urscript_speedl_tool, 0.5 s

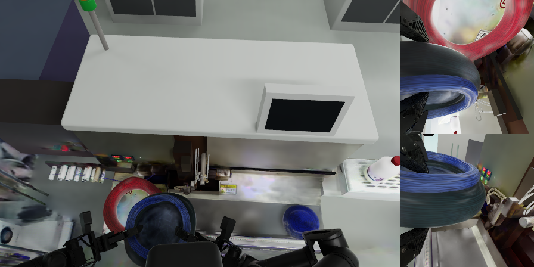R -83 1132 180, -70 51 50, 57 82 -3, 88. L -240 1136 184, 74 52 44, 58 -82 -1, 85. Camera 1342, 0 88 47, 100 1 0

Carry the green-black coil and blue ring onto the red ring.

speedl(in_tool([-0.008, -0.029, 0.046, 0.00, 0.00, 0.00]), a=5) # right
rq_move(126) # right
speedl(in_tool([0.033, -0.031, -0.030, 0.00, 0.00, 0.00]), a=5) # left
rq_move(134) # left
